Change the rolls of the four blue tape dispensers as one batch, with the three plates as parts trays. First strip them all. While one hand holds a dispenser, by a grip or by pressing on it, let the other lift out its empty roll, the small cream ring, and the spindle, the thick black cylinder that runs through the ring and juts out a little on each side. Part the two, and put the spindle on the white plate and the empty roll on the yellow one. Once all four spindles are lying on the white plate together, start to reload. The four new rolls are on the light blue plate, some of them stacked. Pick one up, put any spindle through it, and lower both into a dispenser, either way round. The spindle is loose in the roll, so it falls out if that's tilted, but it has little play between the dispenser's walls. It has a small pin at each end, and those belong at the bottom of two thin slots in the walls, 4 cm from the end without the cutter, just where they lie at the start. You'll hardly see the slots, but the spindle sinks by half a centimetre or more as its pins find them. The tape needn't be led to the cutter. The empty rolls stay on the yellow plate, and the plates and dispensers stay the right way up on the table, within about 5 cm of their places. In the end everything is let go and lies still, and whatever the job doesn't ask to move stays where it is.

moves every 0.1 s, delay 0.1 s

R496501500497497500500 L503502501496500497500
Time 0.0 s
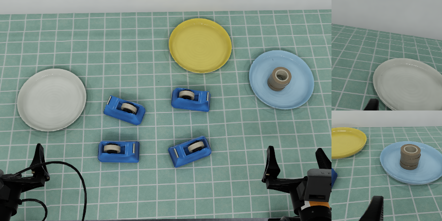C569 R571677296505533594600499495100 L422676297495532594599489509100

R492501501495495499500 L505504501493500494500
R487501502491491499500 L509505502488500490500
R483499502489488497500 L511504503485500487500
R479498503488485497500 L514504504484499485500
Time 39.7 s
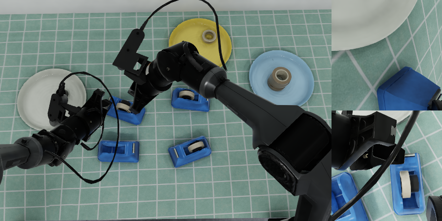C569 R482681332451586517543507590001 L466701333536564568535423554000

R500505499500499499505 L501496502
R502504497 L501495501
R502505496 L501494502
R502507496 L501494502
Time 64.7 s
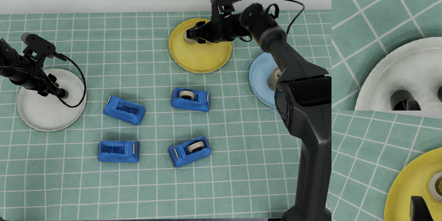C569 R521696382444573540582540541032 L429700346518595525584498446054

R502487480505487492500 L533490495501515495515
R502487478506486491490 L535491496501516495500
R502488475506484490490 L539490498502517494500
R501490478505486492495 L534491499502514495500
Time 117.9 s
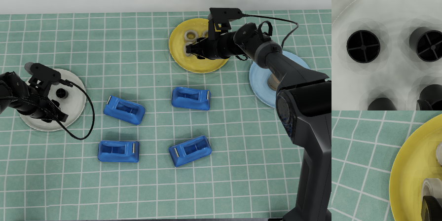C569 R520703375448574543585543530011 L429707329511597522591499459024

R500503498499499503490 L501505498
R500500498499499502522 L501503498500500501518
R500500498499499502522 L501503498500500501518
R500500498499499502516 L501503498500500501509
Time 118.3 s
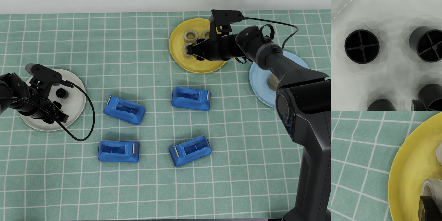C569 R520704375447573543585544530030 L429708329511597522591499459041

R500500498 L500502498
R500500498
hold
hold
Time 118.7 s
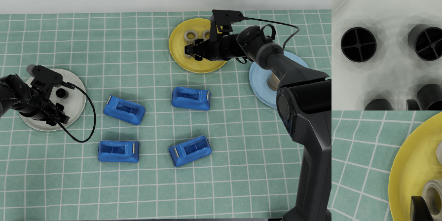C569 R520704375445572542584545531032 L429708329511597522591499459041

R503490495 L499492498
R506480493500499500500 L497484495501499500500
R513472491503494495500 L498484496507497502500
R519467492507489491500 L499486498512495503500
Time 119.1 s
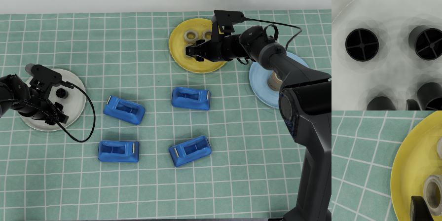C569 R521700373444572541583546532032 L429705328510597524591501459041

R529472489509485486500 L499490500515494504500
R536478487508484484500 L500490503518493503500
R540483485507483482537 L500490504519493502500
R542487484506483481537 L500490505520493501500
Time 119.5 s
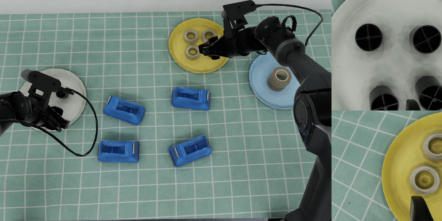C569 R532692369449577538582530549047 L429704327503591541594511467041

R528492489504488486521 L500491505514495500500
R529493489503489486500 L500490505514496499500
R533493488502488484500 L501490504516495498500
R541492486502485481500 L502489504519494496500
